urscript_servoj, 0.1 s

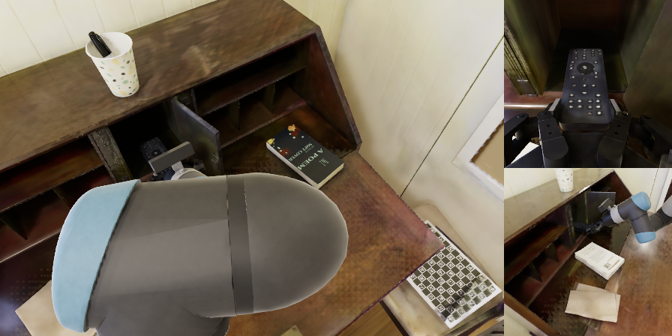R joints -208 -54 119 -205 -67 -19, 682 -98 66, 79 3 -61, 4 -100 0, 55. Camera 144 0 782, 49 -32 -81, -54 -84 0
servoj([-3.6262, -0.9351, 2.0842, -3.5713, -1.1660, -0.3378])
rq_move(91)

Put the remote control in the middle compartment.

servoj([-3.5700, -0.7866, 1.9013, -3.5880, -1.1924, -0.2802])
rq_move(211)
